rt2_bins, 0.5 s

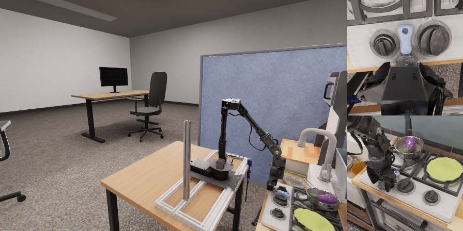R 210 40 29, 2 0 -100, -9 -100 0, 46. Camera 262 -714 477, -59 77 -22, 79 61 0

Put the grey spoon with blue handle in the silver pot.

0 128 128 116 128 128 128 38
